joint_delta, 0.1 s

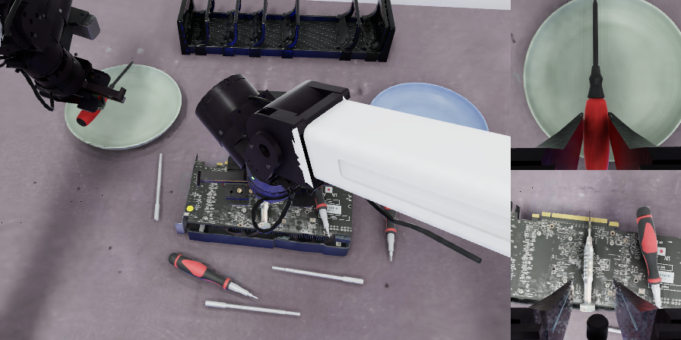R joints 48 106 81 -45 17 41, 315 -21 97, 42 5 -91, 9 -100 -1, 34. L joints -2 113 86 -39 4 12, 465 272 74, 38 -9 -92, -26 -97 -2, 22. Camera -38 -41 621, 59 7 -81, 11 -99 0

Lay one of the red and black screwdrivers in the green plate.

R502517521485500507499 L505508509503515510478
